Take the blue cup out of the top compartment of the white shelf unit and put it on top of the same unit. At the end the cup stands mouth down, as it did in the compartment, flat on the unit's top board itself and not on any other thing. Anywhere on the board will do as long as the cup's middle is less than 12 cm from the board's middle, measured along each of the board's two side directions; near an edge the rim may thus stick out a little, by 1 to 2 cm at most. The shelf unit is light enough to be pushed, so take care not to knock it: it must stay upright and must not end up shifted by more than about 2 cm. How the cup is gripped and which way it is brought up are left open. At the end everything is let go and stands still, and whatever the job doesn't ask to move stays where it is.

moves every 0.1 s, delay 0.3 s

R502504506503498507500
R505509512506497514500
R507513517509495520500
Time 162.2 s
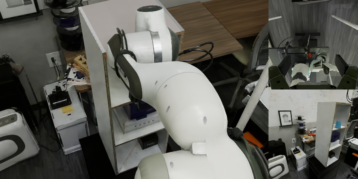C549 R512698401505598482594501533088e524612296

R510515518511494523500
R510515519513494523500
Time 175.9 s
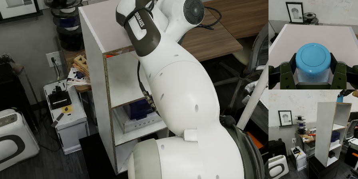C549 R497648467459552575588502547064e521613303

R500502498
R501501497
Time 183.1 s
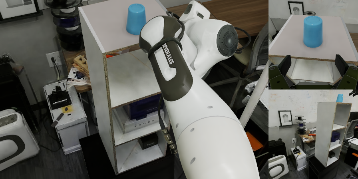C549 R512646439459550576588500547088e527615274

hold
hold
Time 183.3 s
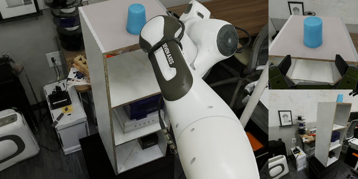C549 R512646439459550576588500547088e527615274

hold
hold
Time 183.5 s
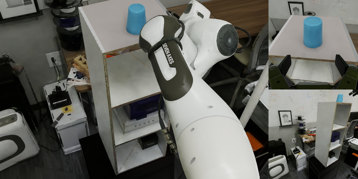C549 R512646439459550576588500547088e527615274

hold
hold
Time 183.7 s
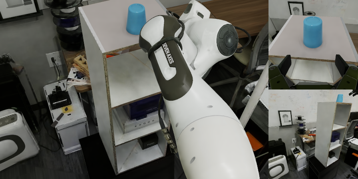C549 R512646440459550576588500547088e527615274

done
